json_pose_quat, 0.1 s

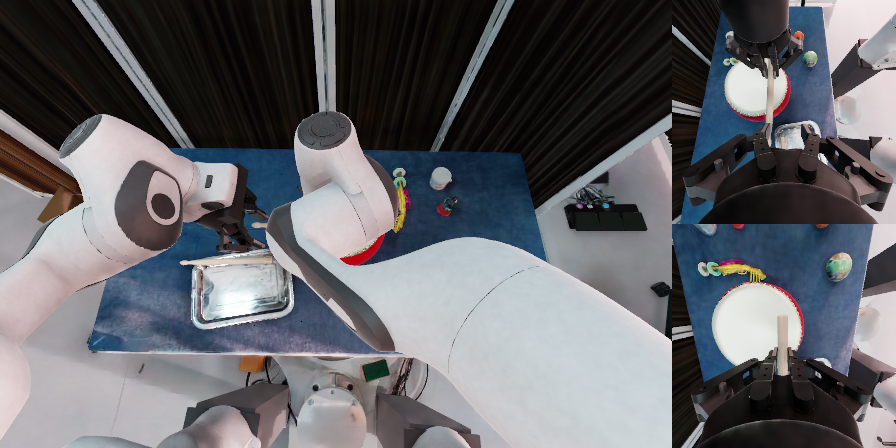R 463 36 210, 2 -2 -100, -100 -7 -2, 14. L 416 178 263, 3 -44 -90, -100 -5 0, 50. Camera 193 5 873, 38 3 -93, 8 -100 0
{"right": {"position": [0.463, 0.036, 0.210], "rotation": [0.000, -0.730, 0.683, -0.013], "gripper": 0.014}, "left": {"position": [0.416, 0.178, 0.263], "rotation": [0.155, 0.706, -0.671, 0.165], "gripper": 0.050}}

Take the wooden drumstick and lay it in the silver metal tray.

{"right": {"position": [0.440, 0.046, 0.216], "rotation": [-0.001, -0.725, 0.689, 0.000], "gripper": 0.000}, "left": {"position": [0.435, 0.164, 0.240], "rotation": [0.179, 0.701, -0.665, 0.186], "gripper": 0.045}}
